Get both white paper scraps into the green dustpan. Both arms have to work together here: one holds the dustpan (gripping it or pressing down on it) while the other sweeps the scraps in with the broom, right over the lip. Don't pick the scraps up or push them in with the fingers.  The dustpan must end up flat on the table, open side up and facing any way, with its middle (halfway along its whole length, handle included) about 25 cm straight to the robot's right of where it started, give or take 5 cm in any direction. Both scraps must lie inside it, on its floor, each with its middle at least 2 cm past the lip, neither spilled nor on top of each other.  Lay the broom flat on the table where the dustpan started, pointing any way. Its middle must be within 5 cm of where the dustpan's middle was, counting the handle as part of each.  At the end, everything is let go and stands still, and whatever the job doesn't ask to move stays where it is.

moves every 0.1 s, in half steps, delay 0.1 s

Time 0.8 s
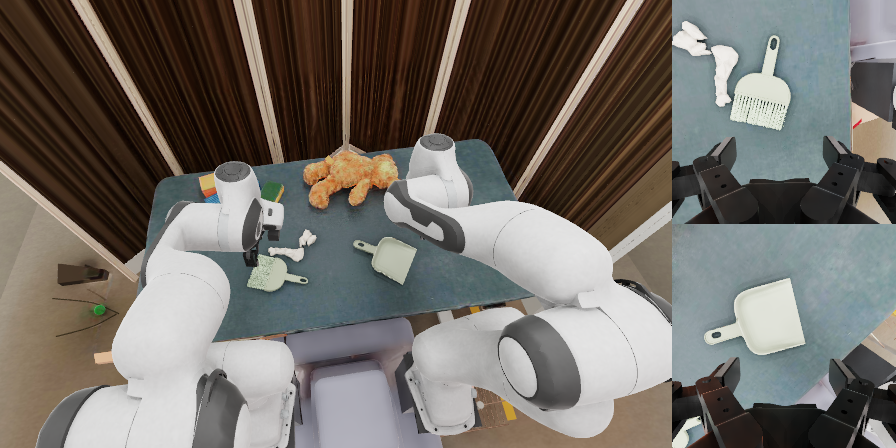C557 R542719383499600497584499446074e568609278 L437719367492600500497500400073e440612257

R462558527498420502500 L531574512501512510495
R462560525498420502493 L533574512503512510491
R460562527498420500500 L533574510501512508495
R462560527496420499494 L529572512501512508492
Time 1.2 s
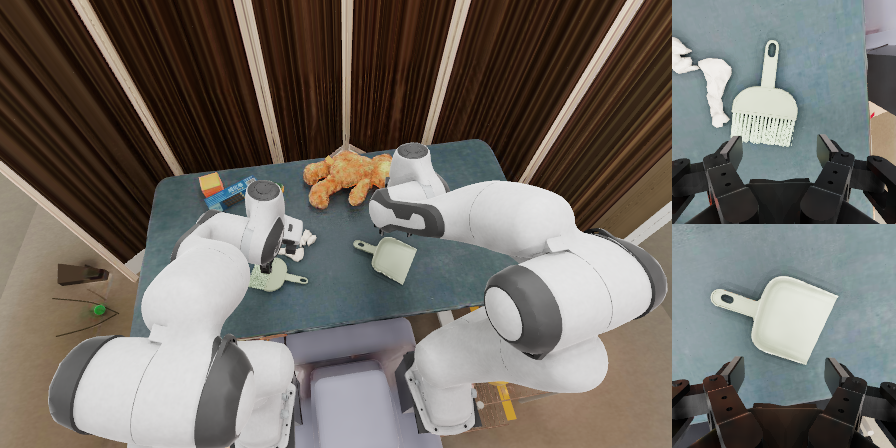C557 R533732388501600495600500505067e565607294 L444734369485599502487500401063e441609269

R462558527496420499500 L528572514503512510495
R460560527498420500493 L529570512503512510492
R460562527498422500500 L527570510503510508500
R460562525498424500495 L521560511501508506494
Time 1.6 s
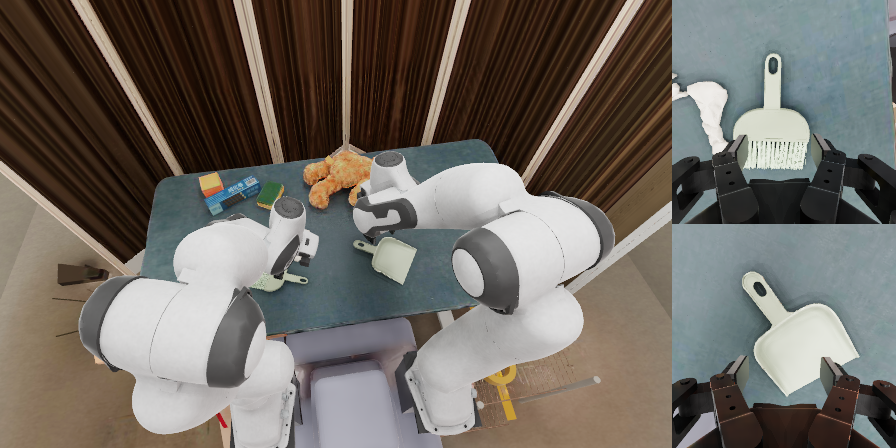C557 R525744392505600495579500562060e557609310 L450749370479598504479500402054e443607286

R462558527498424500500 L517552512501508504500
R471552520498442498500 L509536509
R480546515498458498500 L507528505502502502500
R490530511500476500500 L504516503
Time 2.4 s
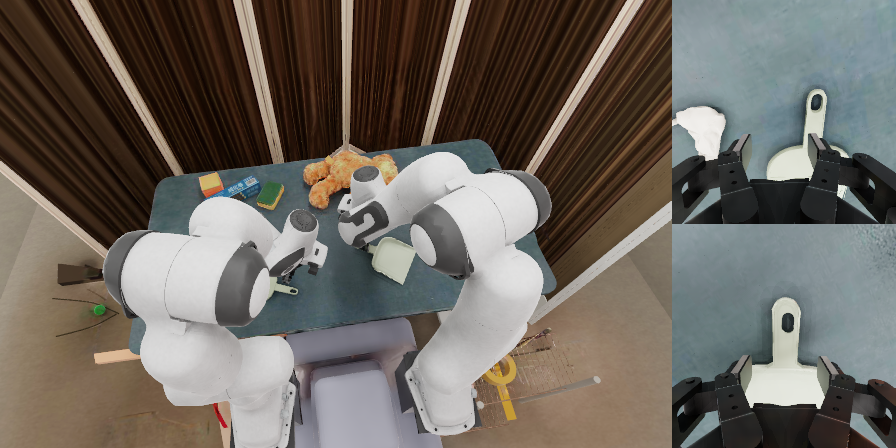C557 R518757397508600497540500592057e547613323 L453758372477597506475500403051e442608300

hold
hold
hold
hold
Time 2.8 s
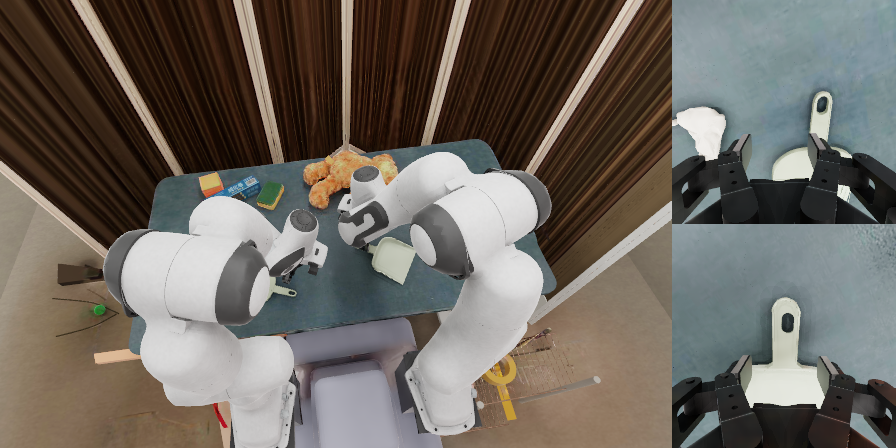C557 R518757397508600497540500592057e547613323 L453758372477597506475500403051e442608301

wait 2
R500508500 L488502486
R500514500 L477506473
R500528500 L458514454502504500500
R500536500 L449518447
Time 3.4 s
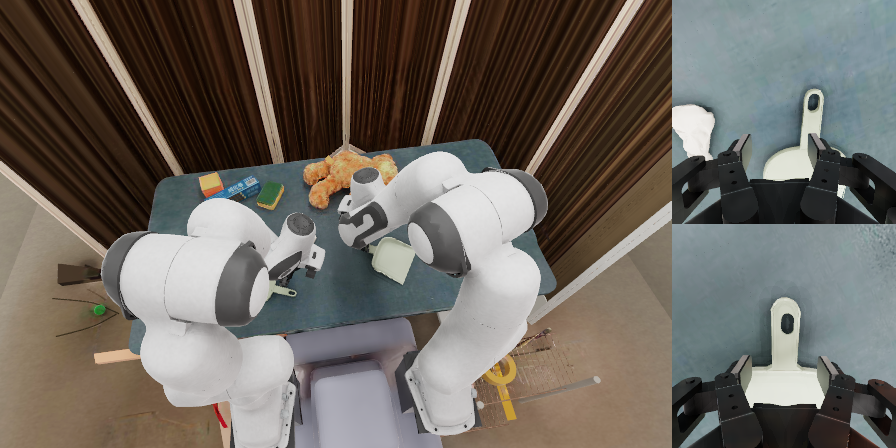C557 R518760397509600497540499592057e546614325 L450760369477597505474499403051e442608300

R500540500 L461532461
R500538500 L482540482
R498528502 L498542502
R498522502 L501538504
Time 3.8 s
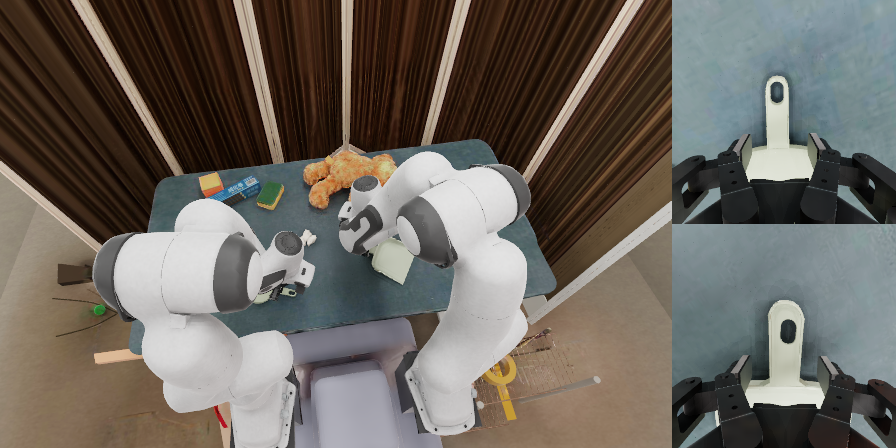C557 R519767397509600497540499592057e543617330 L443767361477597506473500404051e439609303

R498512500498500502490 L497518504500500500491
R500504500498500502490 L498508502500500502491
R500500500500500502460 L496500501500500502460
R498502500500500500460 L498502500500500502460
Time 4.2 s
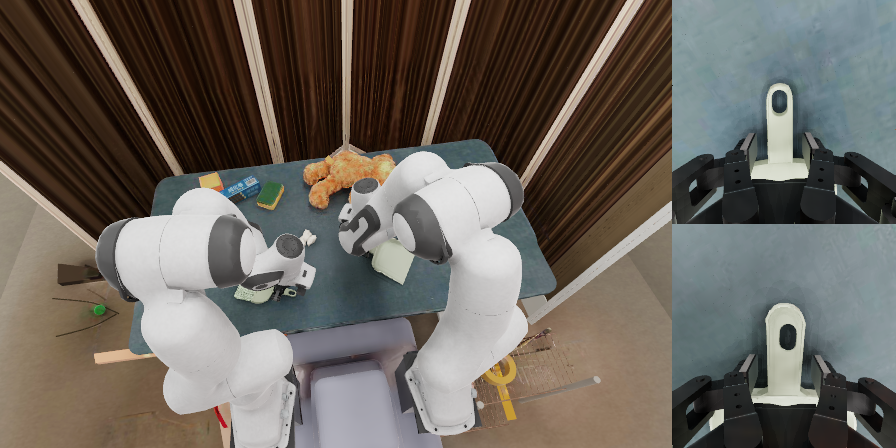C557 R519770397508600496540500592045e542618332 L443771362477597506473500404040e435611312

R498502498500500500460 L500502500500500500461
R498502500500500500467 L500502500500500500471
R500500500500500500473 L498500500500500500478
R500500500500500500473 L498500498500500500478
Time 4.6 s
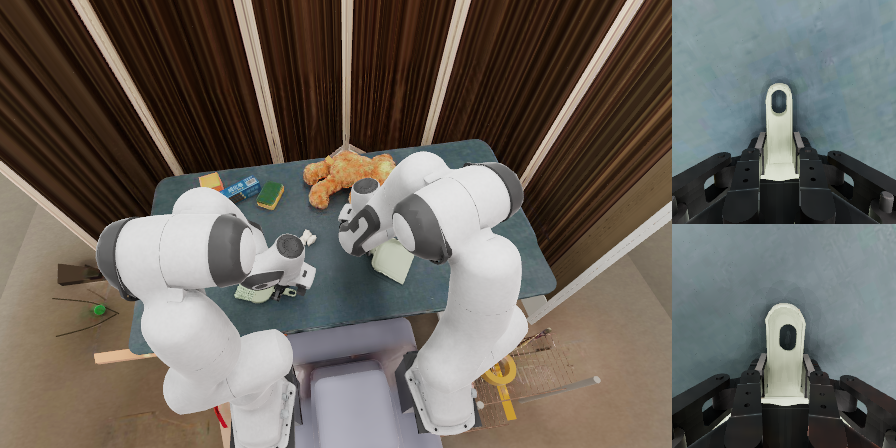C557 R519770397508600496540500592027e541618332 L443771362477597506473500404022e435611312

R500500500500500500473 L498500498500500500478
R500490500 L500488500
R500480500 L500476500
R499466508500518500490 L509452511497500490490
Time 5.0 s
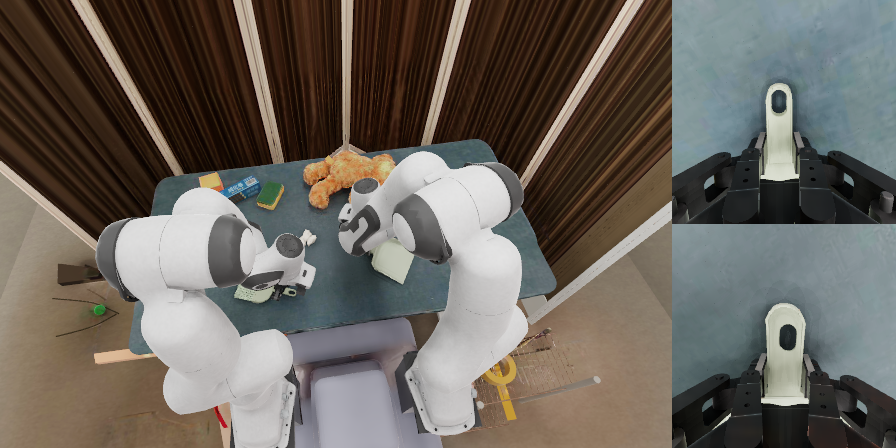C557 R518769397508600497540500592027e542618332 L444770362477597506473500404022e436611310

R500460514500534500490 L518438518495500479490
R499472526498552500490 L526434534491500464490e525484415
R498484532498566500490 L536430545488500454490e509488431
R500496534498572500490 L543424558487500444490e495492449
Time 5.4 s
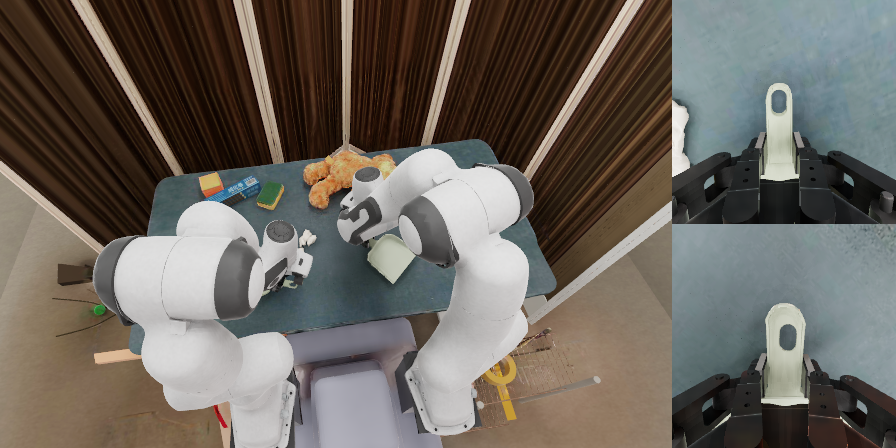C557 R518763402507600495567500574027e543617330 L445762366486599503474500403022e440608300

R502500531500574500490 L550418567487500434490e484494466
R505500525500574500490 L553414572485500427490e479498487
R505498523500576500490 L555416574486502425490e479500509
R506498517498574502490 L545424574489502430490
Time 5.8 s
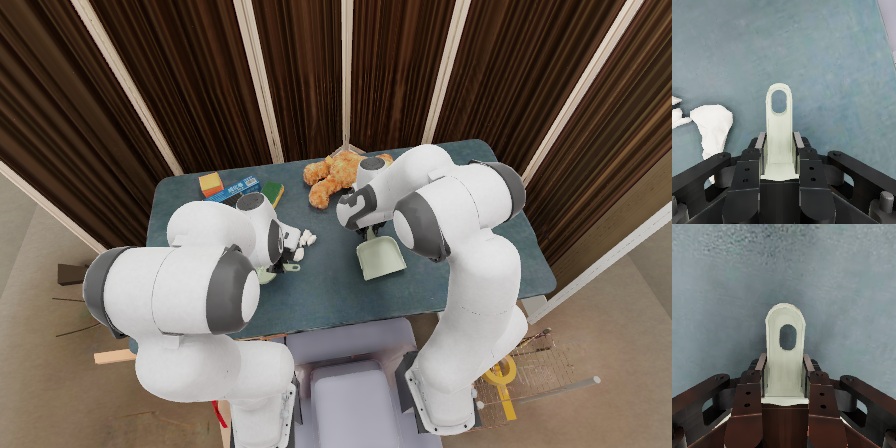C557 R520763408503600492596499526027e542619333 L450750376517598495476499403022e439608297

R506500513498574502490 L524446564491500446490
R507500505498574500490 L510472548489500458490
R506500503500574500490 L515464552492500457490
R503500496500574500490 L506460561492500455490
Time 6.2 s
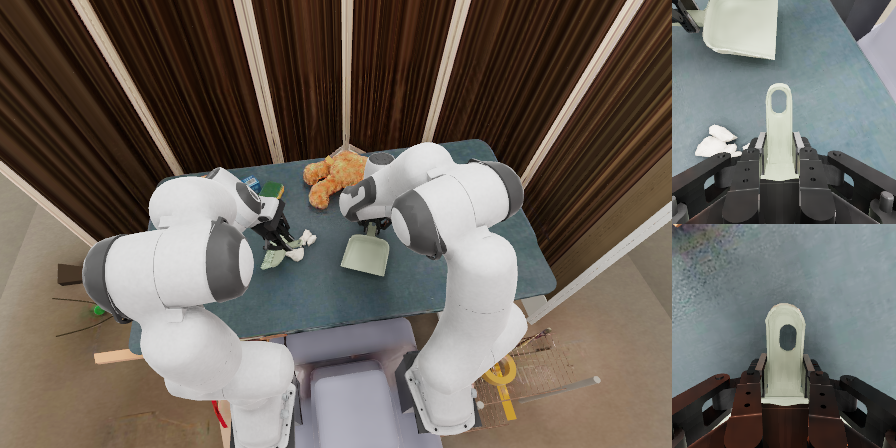C557 R522763411498600491595500469027e542619334 L455740389553584488476501403022e435610306

R503500492500574500490 L503466557492500457490
R498498488500576500490 L503474557492500457490
R494496485502576500490 L500474559492500457490
R490496481502574500490 L498476558492500455490
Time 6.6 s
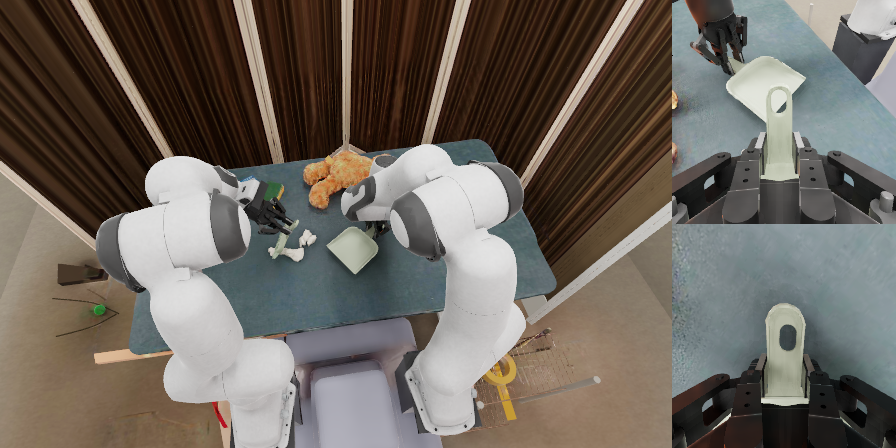C557 R522763410493600495557499418027e541619333 L455733401578560483478501403022e429618324

R489498478500574500490 L496480560494500455490
R483498480500574500490 L496488558493500459490
R481498479502574500490 L499494556493500461490
R476506481502558498490 L500512542496500471490
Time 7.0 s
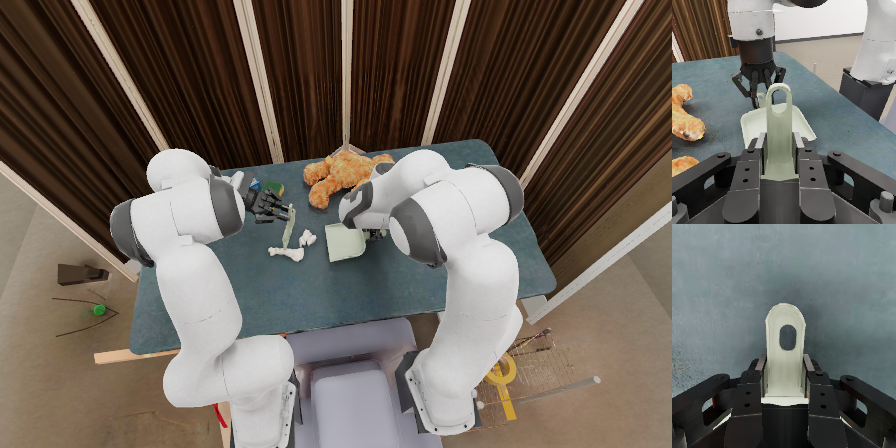C557 R520764406492600499510499401027e540618330 L454731411591536481479502402022e423628338

R476516485500542498490 L498528528499500480490
R482526496499522496490 L502532512501500492490
R490532503499508496490 L503528506
R494522503 L503516504
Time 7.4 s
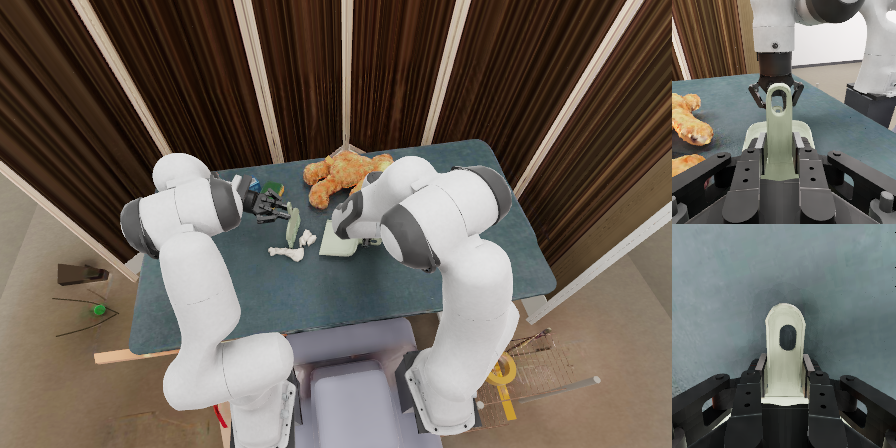C557 R516769404495600500484500401027e535619330 L453738416595524480479502402022e419639347

R494510501 L504510503
L504510503
L504510503
L504510503
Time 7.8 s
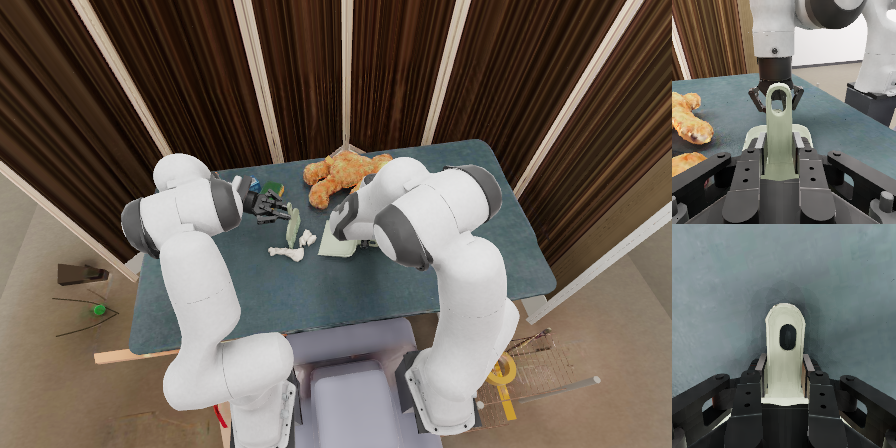C557 R515770404495600500483500401027e534621331 L453738416595524480479502402022e419639348

L504510503
L504510503
L504510503
L504510503
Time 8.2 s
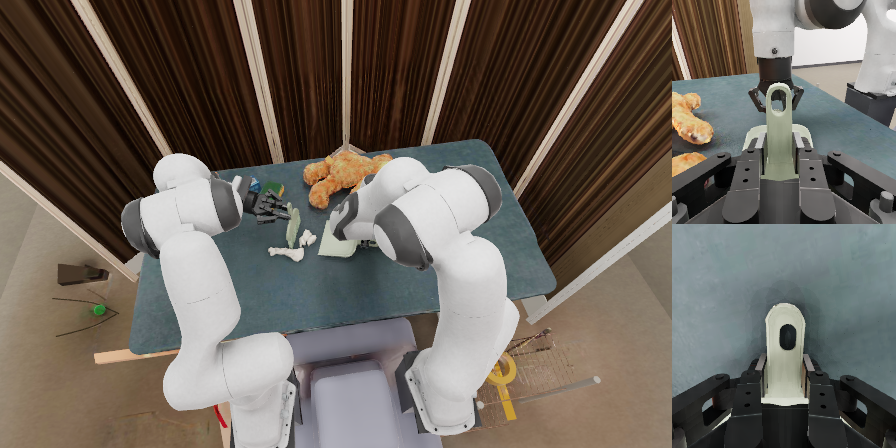C557 R515770404495600500483500401027e534621331 L453738416595524480479502402022e419639348

L504510503
L506506503
R498500500 L506504503
R496500499 L518498498
R494500499 L531494496
R496500501 L556494489
L570494487
L574494488
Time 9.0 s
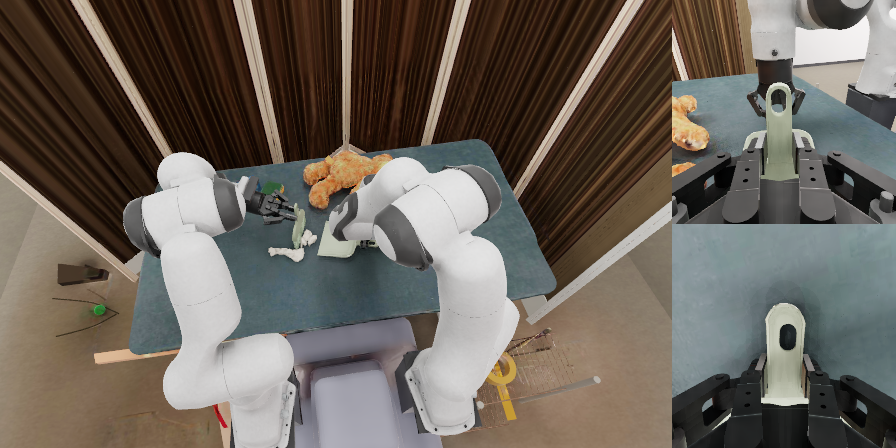C557 R514770404495600500484499401027e533621331 L460738414595524480479502402022e421637347

L570492489
L560492490
L556492489
L549490492
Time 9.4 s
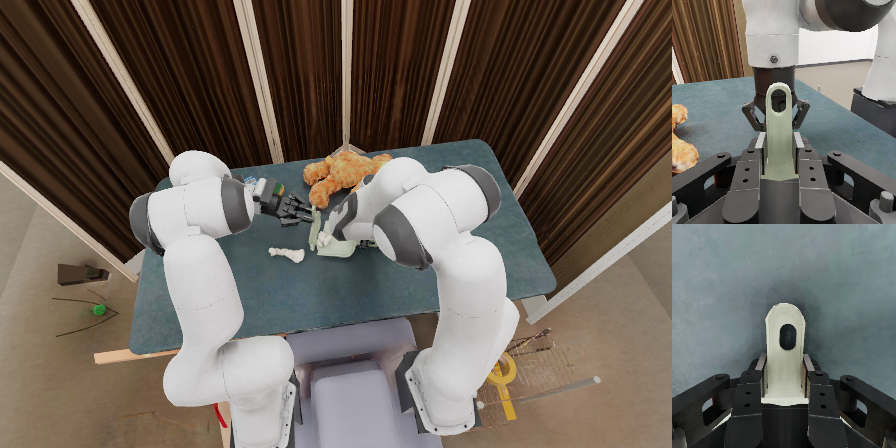C557 R514770404495600500483500401027e533621332 L475738411595525480479502402022e427633344

L543488494
R497496494501502504490 L506474499
R496492487503504508490 L473462503500500498490
R484486452504514513490 L425460506500508498490
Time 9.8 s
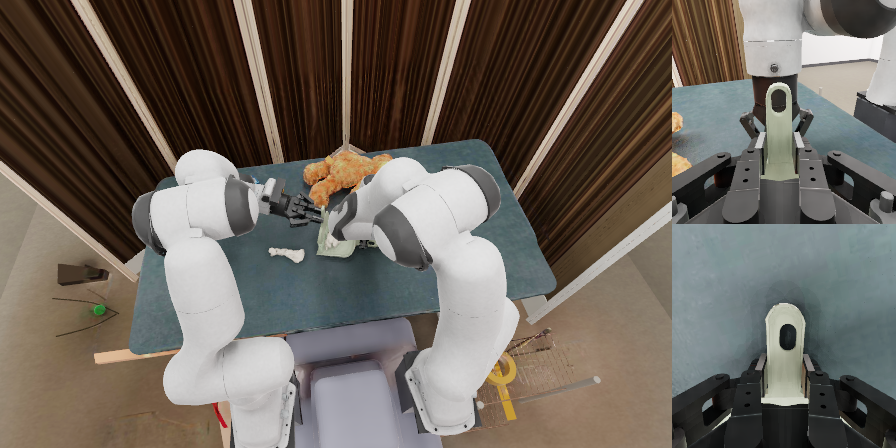C557 R514770404493600501482500402027e534620331 L479735411595525480479502402022e428632343

R474482420504524513490 L398470507500518498490
R458486388503532506490 L379486512500524498490
R451494381504538503490 L375496516500528498490
R448498378502538500490 L379498514500530498490
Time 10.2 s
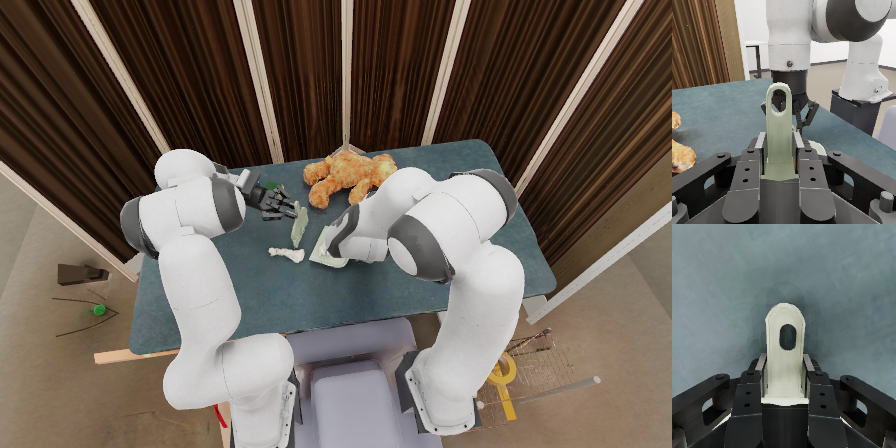C557 R506768383488599505459499409027e537615321 L453731412591524466465502406022e419639347

R449498380502538500490 L383494515500530498490
R450496387502538500490 L416494511502522500490
R450496389502536500490 L446494509502514500490
R465498417502526500490 L485494504502506498490
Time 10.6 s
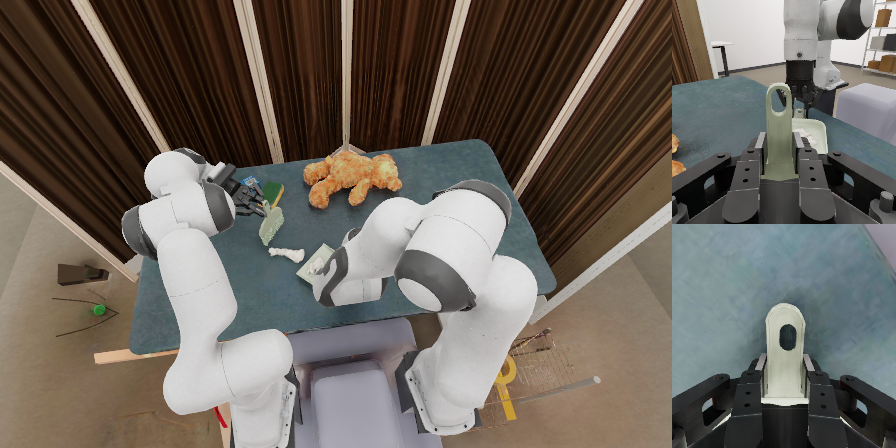C557 R495768358490599508435500424027e535613312 L434731414585525453451502413022e411650353

R477496448502518500490 L498494502
R496496487502508500490 L504496501
R499496496 L504494501
R502496500 L504494501
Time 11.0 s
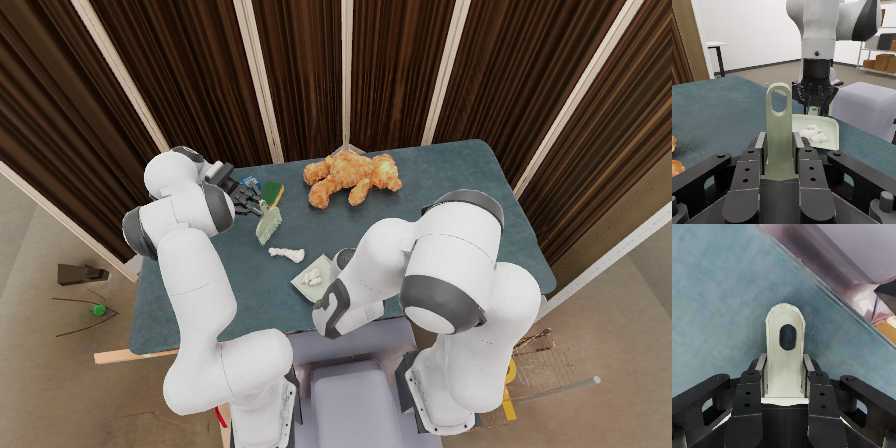C557 R492768352491599510430501429027e533612307 L433731414584524452450502413022e411652353

R502496502 L504494501
L504494501
L504496501
hold
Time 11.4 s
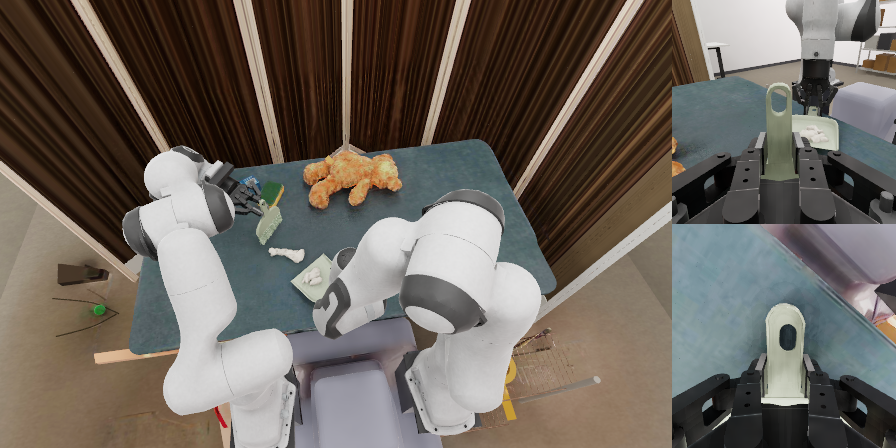C557 R492768352491599510430501429027e534612307 L433730414584524452450503413022e411652353

hold
hold
hold
hold
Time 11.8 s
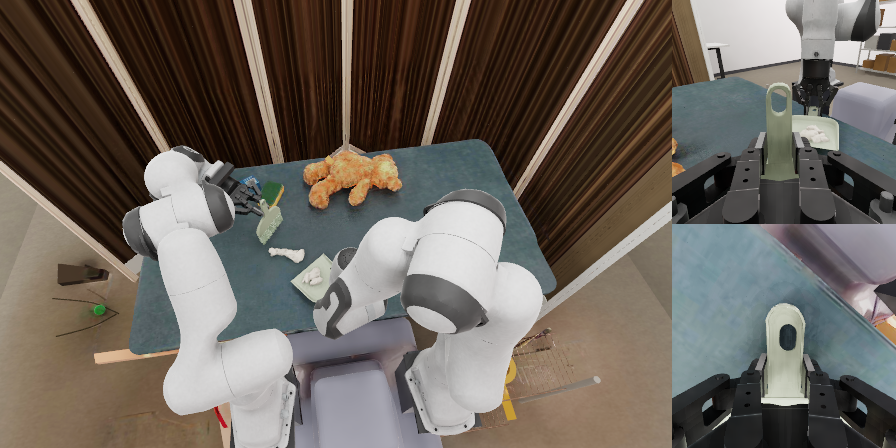C557 R492768352490599510430501429027e534612306 L434730414584524452450503413022e411652354

hold
R494502499497502496490 L504510499500504500490
R490502499491502493490 L506520497500510500490
R484506498489502490490 L511534493498514502490
R485510504489502490490 L513540492498514500490
